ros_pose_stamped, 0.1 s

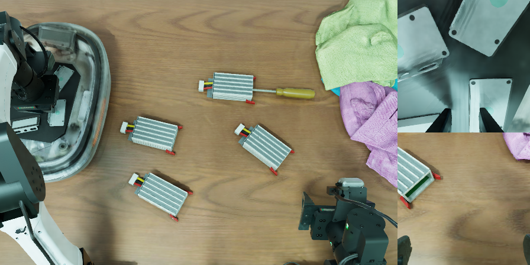R 174 -249 85, 77 -2 -63, -2 -100 1, 90. L 372 358 99, -2 -1 -100, 3 -100 1, 22. Camera 30 27 906, 33 -1 -94, 0 -100 1
right_pose: {position: {x: 0.1736, y: -0.2491, z: 0.0847}, orientation: {x: 0.904, y: -0.006, z: 0.428, w: 0.006}}
right_gripper: {position: 0.0904}
left_pose: {position: {x: 0.3719, y: 0.3580, z: 0.0992}, orientation: {x: 1.000, y: 0.014, z: -0.012, w: 0.005}}
left_gripper: {position: 0.0224}

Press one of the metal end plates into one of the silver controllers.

right_pose: {position: {x: 0.1736, y: -0.2491, z: 0.0848}, orientation: {x: 0.904, y: -0.006, z: 0.428, w: 0.006}}
left_pose: {position: {x: 0.3708, y: 0.3571, z: 0.0980}, orientation: {x: 1.000, y: 0.014, z: -0.013, w: 0.009}}
left_gripper: {position: 0.0217}
